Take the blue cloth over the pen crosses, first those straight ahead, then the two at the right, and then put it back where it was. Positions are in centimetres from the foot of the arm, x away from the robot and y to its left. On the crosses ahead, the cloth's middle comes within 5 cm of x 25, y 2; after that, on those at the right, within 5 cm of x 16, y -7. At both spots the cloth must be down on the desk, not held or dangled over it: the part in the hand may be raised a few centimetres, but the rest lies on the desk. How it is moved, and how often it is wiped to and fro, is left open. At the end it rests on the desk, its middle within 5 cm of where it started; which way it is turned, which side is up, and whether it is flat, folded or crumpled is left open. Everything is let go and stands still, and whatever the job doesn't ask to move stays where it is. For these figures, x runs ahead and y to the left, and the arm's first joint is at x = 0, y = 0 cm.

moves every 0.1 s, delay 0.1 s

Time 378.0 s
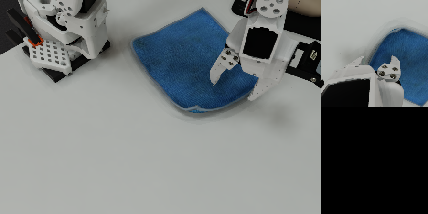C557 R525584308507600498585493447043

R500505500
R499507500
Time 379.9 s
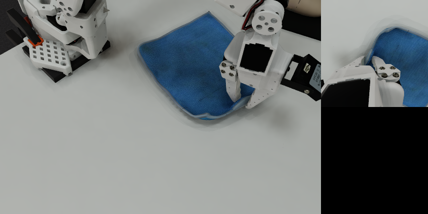C557 R525588308507600498585493448011

R507501472496500495490
R508501463495502494490
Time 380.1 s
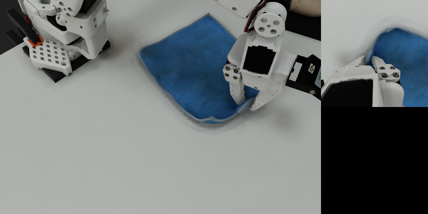C557 R528588304511599496586488451011

R505501472497503496490
R502502472496503496490
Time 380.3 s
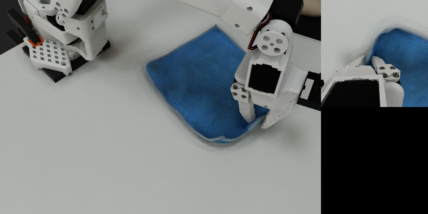C557 R529588299515599493585484451011

R502502464495502496490
R501502468496502497490
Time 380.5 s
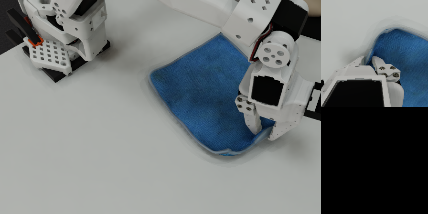C557 R531588294518598490585479451011

R496502469496502498490
R491502464495502499490
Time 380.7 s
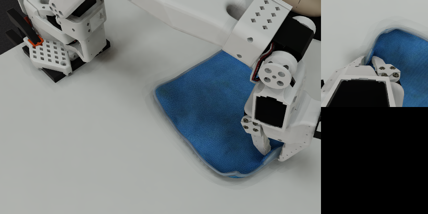C557 R532587287522596486584474453011

R491502471497503499490
R484502476498503501490
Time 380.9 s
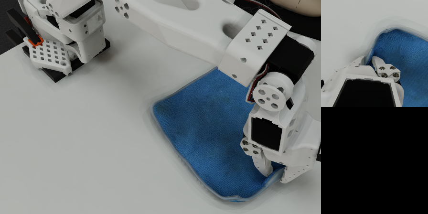C557 R531588280523596482583471453011

R476502473498502503490
R467502474500503505490
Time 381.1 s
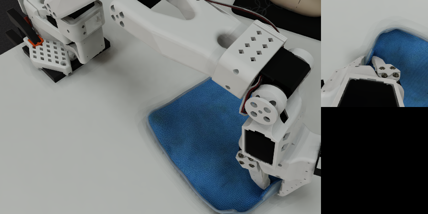C557 R528588277522596481584471453011

R464502481501503506490
R471499486501503504490
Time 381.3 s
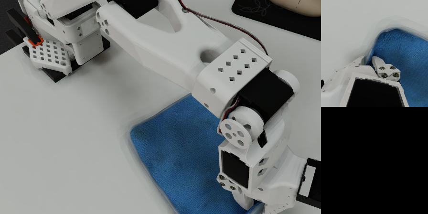C557 R522588272519596480584474453011

R468500491502503505490
R463500493503502506490
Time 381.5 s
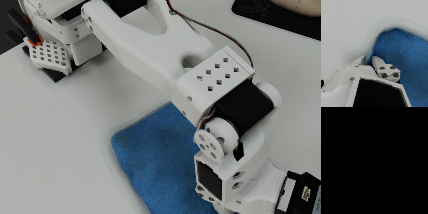C557 R516588270514597482585478452011

R467500493503503505490
R468500497504503504490
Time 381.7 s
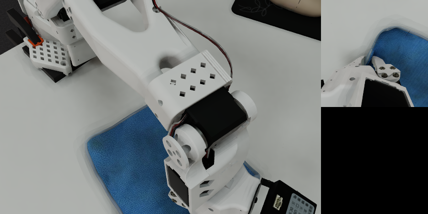C557 R509588269511598483586482451011

R462500501505502505490
R469500501505502504490
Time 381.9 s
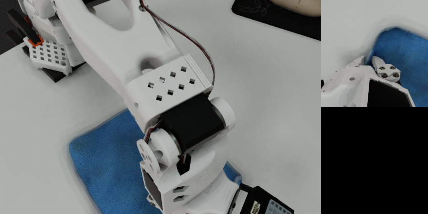C557 R502588270507599487586487451011

R476500505505502503490
R476500510505502503490
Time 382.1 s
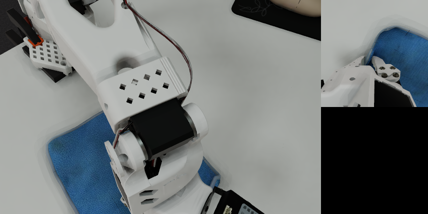C557 R499588270506599489586489451011

R483500515504501502490
R493500518
